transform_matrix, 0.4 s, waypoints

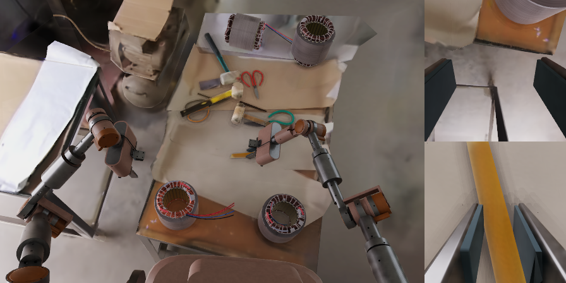R 612 -82 16, 4 48 -88, 100 -9 0, 21. L 443 308 210, -4 -19 -98, -100 0 5, 56. Camera -12 50 1329, 45 1 -89, 7 -100 2
right matrix: 0.076 0.996 0.041 0.612 0.874 -0.087 0.478 -0.082 0.479 0.000 -0.878 0.016; gripper: 0.021
left matrix: 0.010 -0.999 -0.044 0.443 -0.981 -0.001 -0.192 0.308 0.191 0.045 -0.980 0.210; gripper: 0.056

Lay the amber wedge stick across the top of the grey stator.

right matrix: 0.075 0.996 0.042 0.611 0.874 -0.086 0.478 -0.088 0.480 0.001 -0.877 0.064; gripper: 0.016
left matrix: 0.010 -0.999 -0.044 0.443 -0.982 -0.001 -0.191 0.309 0.191 0.045 -0.981 0.210
